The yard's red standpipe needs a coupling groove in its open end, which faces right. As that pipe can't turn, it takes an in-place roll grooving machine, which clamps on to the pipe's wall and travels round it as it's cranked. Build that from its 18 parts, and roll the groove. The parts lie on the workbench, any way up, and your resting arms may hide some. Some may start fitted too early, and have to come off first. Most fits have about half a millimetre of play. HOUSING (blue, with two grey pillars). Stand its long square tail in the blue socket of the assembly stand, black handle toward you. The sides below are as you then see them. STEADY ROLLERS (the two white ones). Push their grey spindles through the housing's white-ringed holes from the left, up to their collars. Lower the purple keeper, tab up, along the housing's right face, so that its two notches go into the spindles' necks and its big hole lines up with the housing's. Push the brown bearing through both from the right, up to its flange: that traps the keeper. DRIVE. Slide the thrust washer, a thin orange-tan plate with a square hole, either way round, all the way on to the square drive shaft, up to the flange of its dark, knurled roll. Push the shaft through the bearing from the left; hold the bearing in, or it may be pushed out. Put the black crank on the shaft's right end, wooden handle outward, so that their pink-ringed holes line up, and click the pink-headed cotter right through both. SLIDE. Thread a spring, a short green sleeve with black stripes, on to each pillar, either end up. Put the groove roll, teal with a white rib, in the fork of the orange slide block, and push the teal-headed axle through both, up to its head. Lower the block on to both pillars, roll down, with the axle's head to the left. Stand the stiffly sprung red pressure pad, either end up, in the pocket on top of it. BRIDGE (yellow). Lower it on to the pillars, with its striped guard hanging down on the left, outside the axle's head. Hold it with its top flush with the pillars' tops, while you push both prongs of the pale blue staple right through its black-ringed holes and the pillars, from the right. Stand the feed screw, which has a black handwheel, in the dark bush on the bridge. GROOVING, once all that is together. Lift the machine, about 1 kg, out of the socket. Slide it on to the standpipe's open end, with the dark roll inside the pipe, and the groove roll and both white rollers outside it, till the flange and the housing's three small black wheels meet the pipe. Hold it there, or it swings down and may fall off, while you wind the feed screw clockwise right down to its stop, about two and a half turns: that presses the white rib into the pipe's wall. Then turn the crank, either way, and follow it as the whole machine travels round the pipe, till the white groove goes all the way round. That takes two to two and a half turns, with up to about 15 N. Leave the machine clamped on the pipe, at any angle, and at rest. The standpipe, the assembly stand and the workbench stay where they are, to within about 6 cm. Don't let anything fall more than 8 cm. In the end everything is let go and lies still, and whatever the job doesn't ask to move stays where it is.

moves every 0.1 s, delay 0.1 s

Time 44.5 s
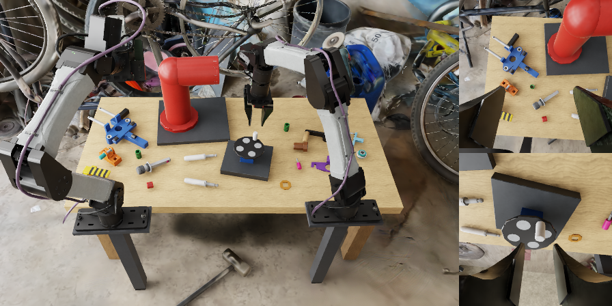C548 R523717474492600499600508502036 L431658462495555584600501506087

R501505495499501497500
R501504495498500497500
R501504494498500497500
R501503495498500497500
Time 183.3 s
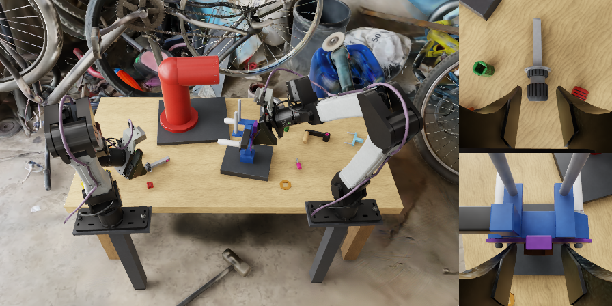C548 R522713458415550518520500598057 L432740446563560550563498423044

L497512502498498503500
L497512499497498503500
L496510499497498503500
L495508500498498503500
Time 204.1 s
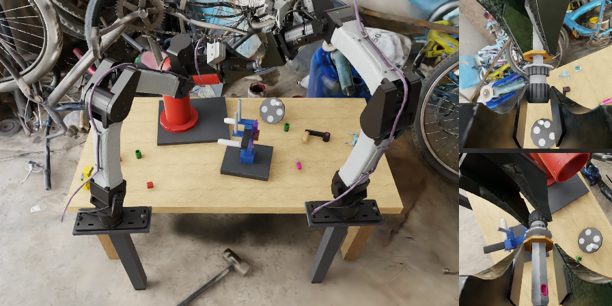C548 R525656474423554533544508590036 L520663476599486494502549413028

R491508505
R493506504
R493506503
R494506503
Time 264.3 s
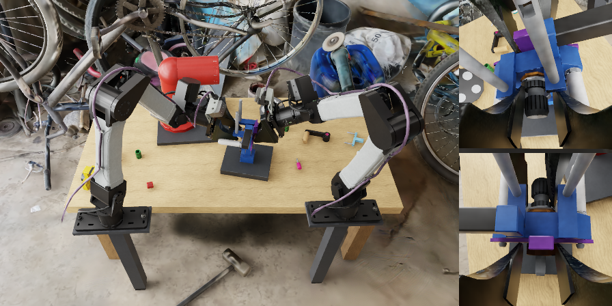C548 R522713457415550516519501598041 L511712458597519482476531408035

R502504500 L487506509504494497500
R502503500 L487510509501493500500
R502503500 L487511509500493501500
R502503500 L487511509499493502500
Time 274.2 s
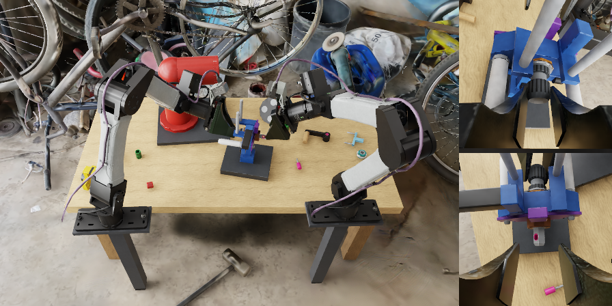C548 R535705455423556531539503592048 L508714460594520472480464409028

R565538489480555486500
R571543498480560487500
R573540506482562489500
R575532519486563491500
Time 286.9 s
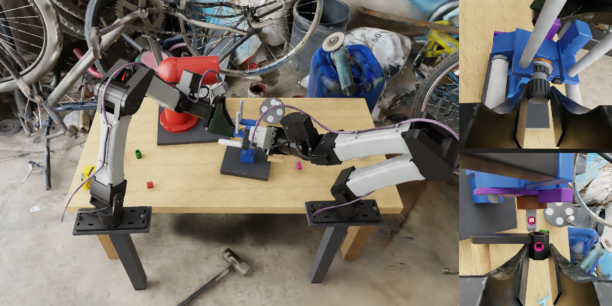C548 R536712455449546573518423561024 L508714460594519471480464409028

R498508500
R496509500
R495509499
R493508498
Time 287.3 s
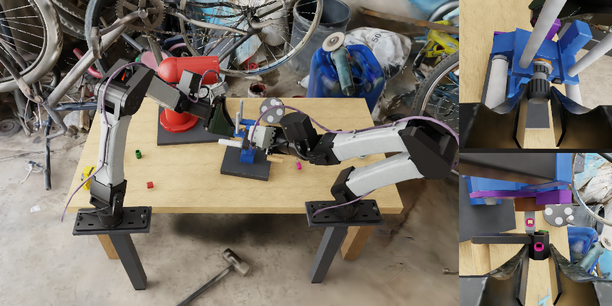C548 R536713456451547574518423561024 L508714460594519471480464409028

R492507498498498500490
R492506498498497500490
R492505497498497501490
R492503497498497501490
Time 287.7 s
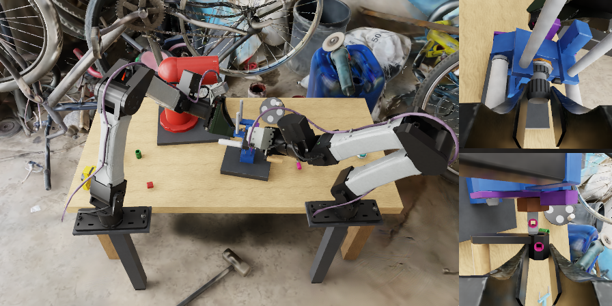C548 R536714456452547574518423561024 L508714460594519471480464409028

R492503497498497501490
R492503497498497501490
R492503497498497502490
R493502497498497502490
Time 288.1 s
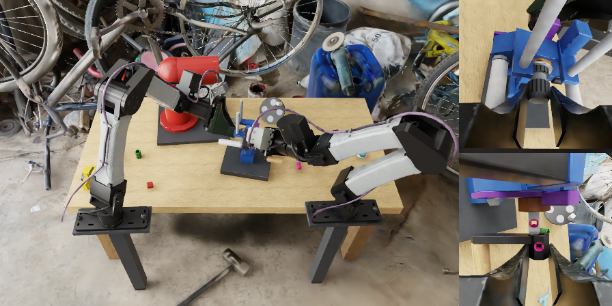C548 R536714456453548574517423561024 L508714460594519471480464409028

R493500498499497502490
R493500498499497502490
R494500498499497502490
R494499498499497502490
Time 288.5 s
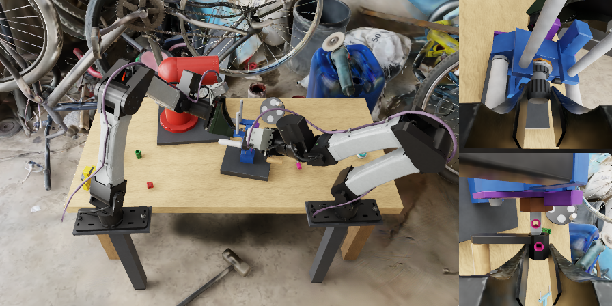C548 R536715456453548574517423561024 L508714460594519471480464409028

R494499498499497502490
R494499498499497502490
R494499498499497502490
R494499498499497502490
R494499498499497502490
R494499498499497502490
R499501497499497501490
R504503497498498499490
R508503496498497499490
R511504495498496500490
R513503496500498500490
R518503500502502498490
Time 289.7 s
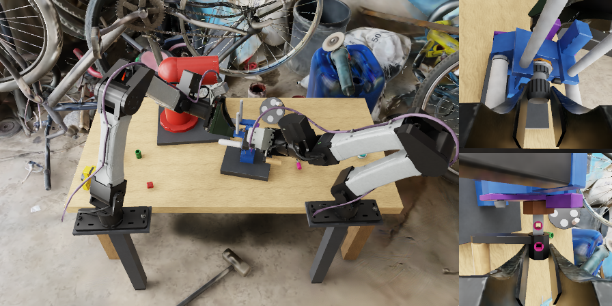C548 R535714455448548570518425564024 L508714460594519471479464409028

R515502501503503497490
R511501503503504497490
R509502503503503497490
R507503503502503496490
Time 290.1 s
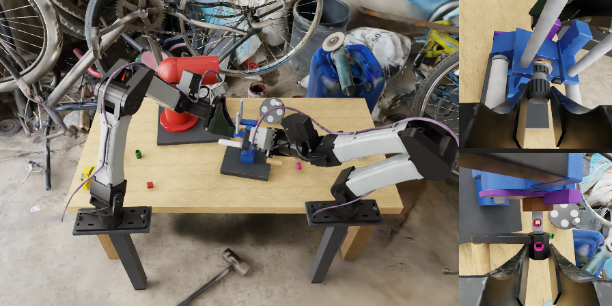C548 R536714454447547571518425564024 L508714460594519471479464409028

R508503503502503496490
R508503503502503496490
R509502503503504496490
R509502503503504496490
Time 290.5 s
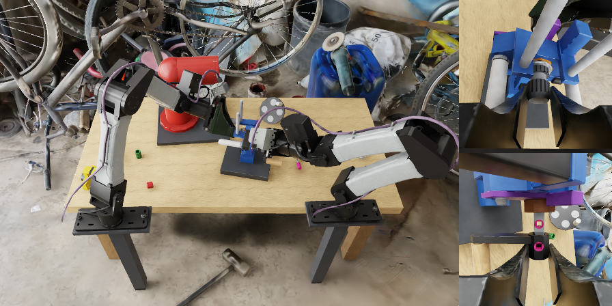C548 R535715454447548570518425564024 L508714460594519471479464409028

R510501503503504496490
R510501503502504496490
R510501503502503496490
R509501502502503496490
R509501502502503497490
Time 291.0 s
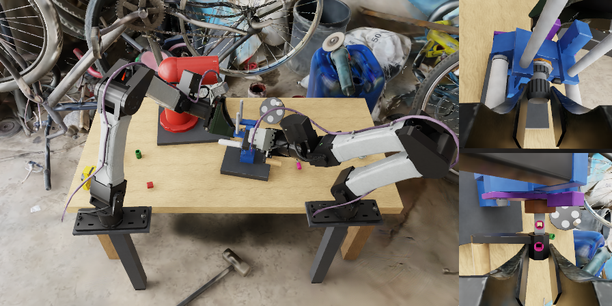C548 R535715454447548570518425564024 L508714460594519471479464409028

R509502502502503497490
R508502502501503498490
R507504501500502498490
R506504501
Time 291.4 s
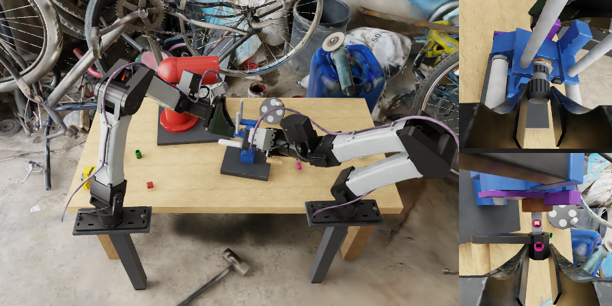C548 R536714455448547572518424562024 L508714460594519471479464409028

R506504500
R505505500
R504506499
R503505499
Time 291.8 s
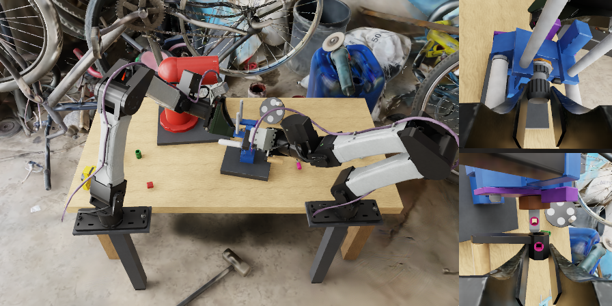C548 R537714455449546573518423562024 L508714460594519471479464409028

R502504499
R501504499
R501503499
R501503499
R501503499
R501503499
R500502499
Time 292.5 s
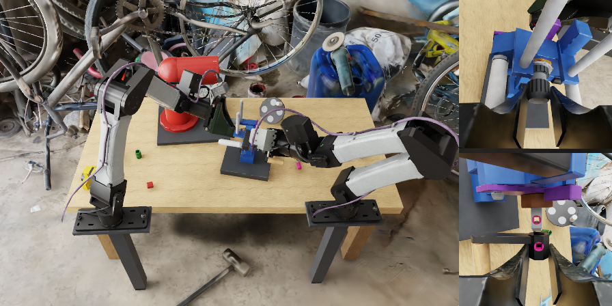C548 R537714455450547573518423562024 L508714460594519471479464409028

hold
hold
hold
hold
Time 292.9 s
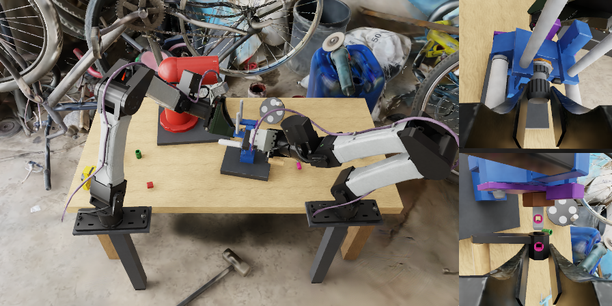C548 R537715455450548572517423562024 L508714460594519471479464409028

R497500501
R495499501500500501490
R493498502
R491496502
R490494503
R489492503502500503490
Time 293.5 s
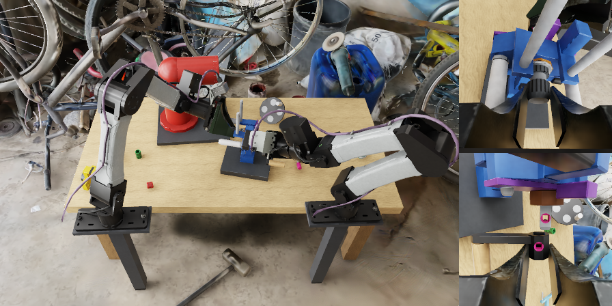C548 R537718454452551571514424564024 L508714460594519471479464409028

R488489504502500504490
R488486504503500505490
R488484504504501506490
R488483505504501506490
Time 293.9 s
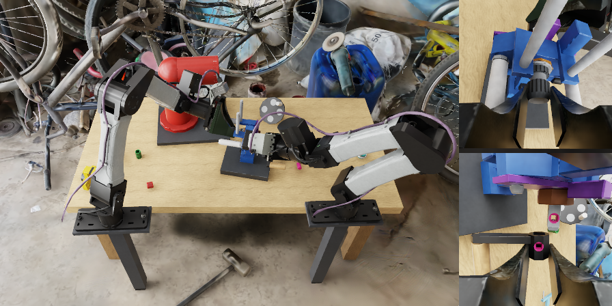C548 R537719454452553570512425565024 L508714460594519471479464409028

R488483505504501506490
R490484506503501506490
R492487504502501505490
R495492502501501504490
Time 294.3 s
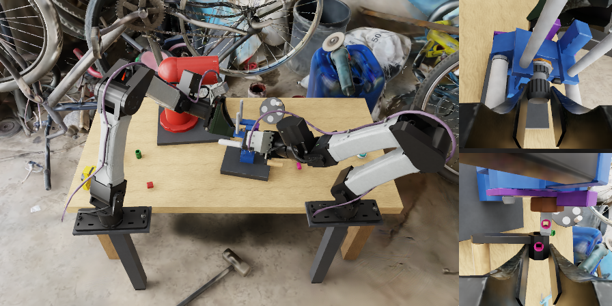C548 R536717455452550572515424563024 L508714460594519471479464409028

R495493502501500503490
R495494501
R495494501
R495494501
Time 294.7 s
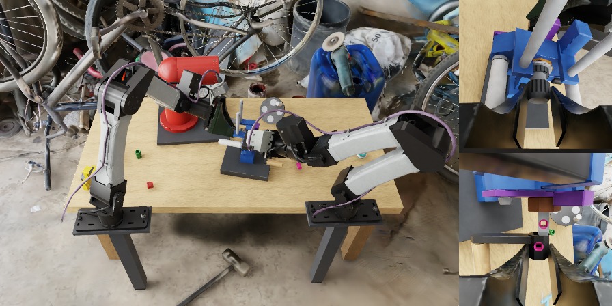C548 R536716455452550572516424563024 L508714460594519471479464409028

R495495501
R495495501
R495495501
R496495501
R496495501
R496495501
R496495501
R496495501
R496495501
R497495501
R497495501
R497495501
R497495501
R501498500501499501490
R505501499500499499490
R509501497500498500490
R512500496
R514502496501498501490
R516509496
R511510498500500498490
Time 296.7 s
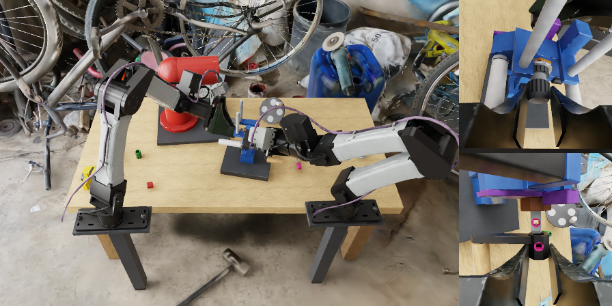C548 R536712455448546572519423562024 L508714460594519471479464409028

R507514497499501497490
R506519496498501496490
R505520496498500495490
R506520495497500495490
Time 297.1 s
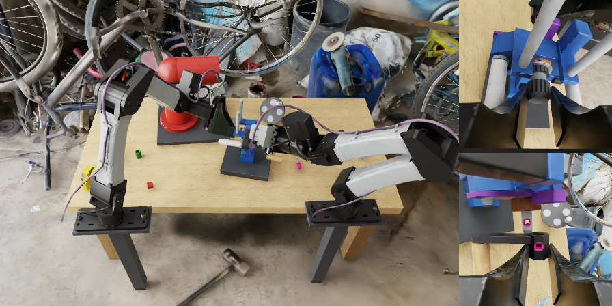C548 R536711456449544574520423560024 L508714460594520472480464409028

R506520494497499495490
R506520494497499495490
R506520494496499495490
R506520493496499495490
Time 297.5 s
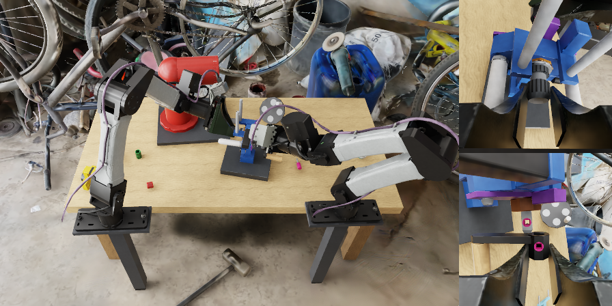C548 R536711456449544574520422560024 L508714461594519472480464409028

R506520493496499495490
R506520493496499495490
R506520493496499495490
R506520493496499495490
R506520493496499495490
R506520493496499495490
R506520493496499495490 L501500498
R506520493496499495490
R506520493496499495490
R506520493496499495490
R500500500500500500490
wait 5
L501500498
hold
L501500498
R502503499
R504504498 L501500498
R505505498499499499490
R506506497
R506508497499498498490
R506511496498498497490
R507515495497497496490
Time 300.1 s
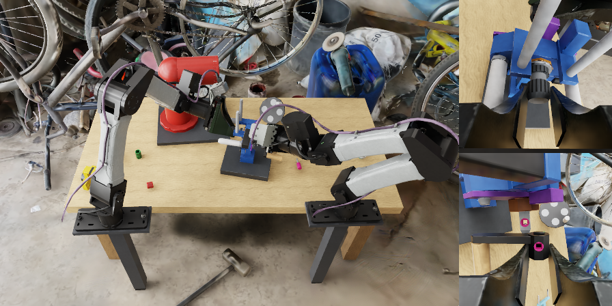C548 R536710457449543575521422559024 L508714460594519472480465409028

R507517495497497495490
R507518495496497495490
R508519494496497494490
R508519494496497495490
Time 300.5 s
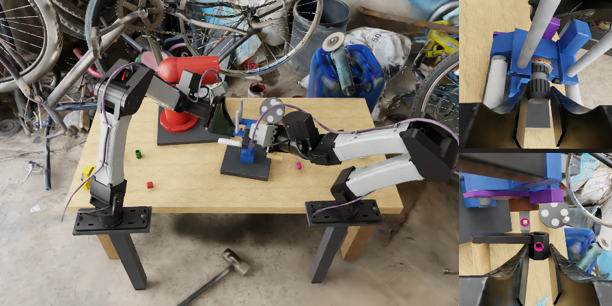C548 R536710457449543574520422559024 L508714461594519472480465409028

R508519494496497495490
R508519494496497495490
R507519493496497495490
R507519493496498495490
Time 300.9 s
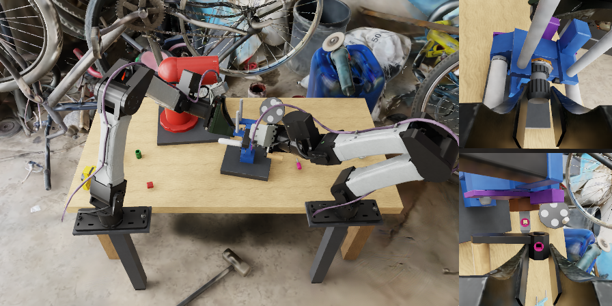C548 R536710457448544574519422559024 L508714461594520472480465409028

R507519493496498495490
R508519494496498495490
R508519494496498495490
R508519494496498495490
R508519494495498496490
R508519494495498496490
R507519493495498496490
R507519492496498495490
R507519493496498495490
R508519493496498495490
R500500500500500500490
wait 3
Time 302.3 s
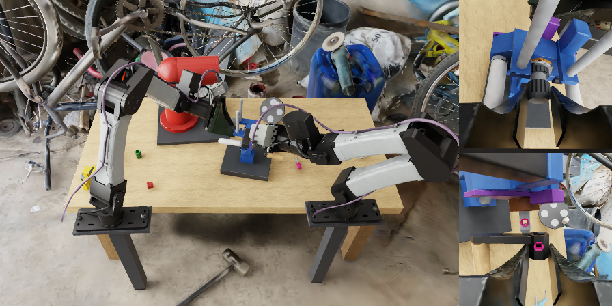C548 R536710457448543574519422559024 L508714460594519472480465409028

R501502499
R501502499
R501502499
R501502499
R501502499
R503508496496499498490 L500500500501500499514
R504514493491498497490 L501499501502500499508
R507516492486497497490 L502498504507499497507
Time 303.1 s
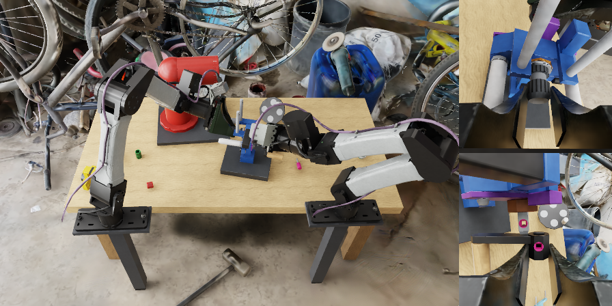C548 R535709457446543573519422560024 L509713459593517469476466409037

R515524490481498496490 L500501513512495498500
R515526486478498496490 L501500515521493495500
R516528482476498496490 L502499516529492494500
R516533480473497494490 L501500516536491493500
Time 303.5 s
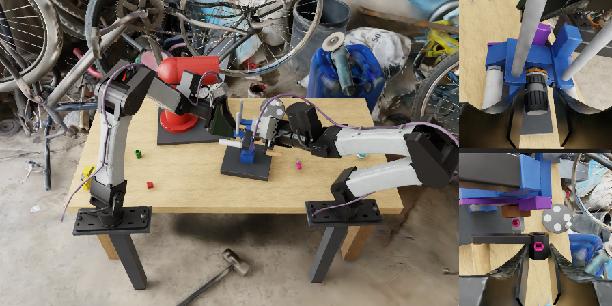C548 R534707457442547567521429567024 L509712459594515470474478406036

R519538478470497493490 L500501516538490494500
R526548476467498490490 L500504515537490495500
R528555473464499488490 L499505516535490495500
R527556475465500488490 L498505515530492496500
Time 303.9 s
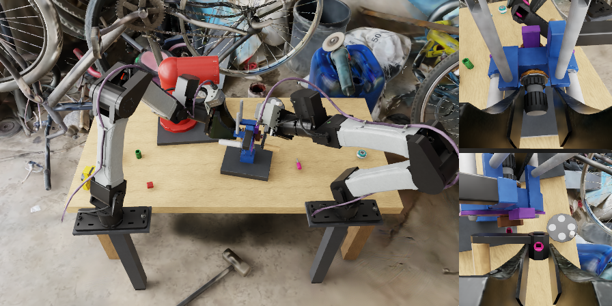C548 R533703459435549558522440577024 L509712458596516477475509404036

R527553477466501489490 L497504514526492497500
R527550479472502489490 L495507514517491500500
R526546481476504489490 L492512514510490503500
R524546478478503488490 L492513515506490504500
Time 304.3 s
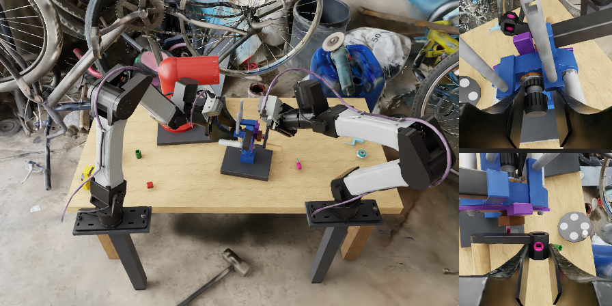C548 R534704460434555551522449583024 L510711457596515477474528408036

R524545477480504488490 L492513515504489504500
R525545477480504488490 L492514515502489505500
R526546476481504487490 L492513515502489505500
R526546477481504487490 L492514516501489505500
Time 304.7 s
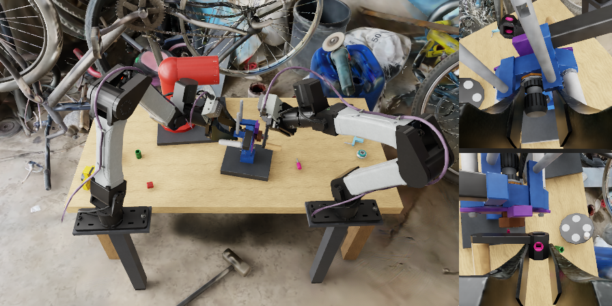C548 R534704460433555550522451584024 L510711457596515477474530408036

R526546477481505487490 L492514516501489505500
R525544477482504488490 L493514516500489505500
R522539478484503489490 L493513515500490505500
R519534479486502490490 L494513515499490505500
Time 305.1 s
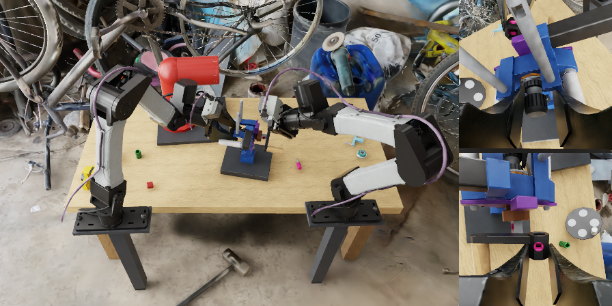C548 R537709458437562547522456587024 L510712457597516480475532408036

R515528482489501491490 L494511514499491504500
R512520486492501493490 L495510513499493504500
R508513491495501495490 L496508509499495503500
R505507494497501497490 L497506506499497502500
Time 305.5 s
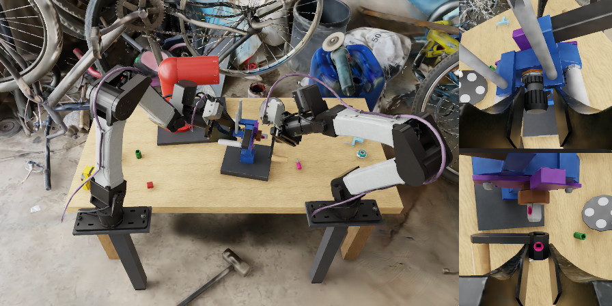C548 R540714455440568542520462590024 L510713459597518484479532408036

R502503497 L498504504
L498503503
L498503502
L499502502
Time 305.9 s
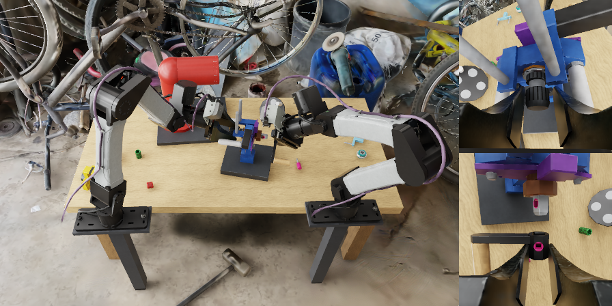C548 R541716454442570542521463590024 L509714460597519486480531407036

R499498501
hold
R499498500
R499498500
R499498500
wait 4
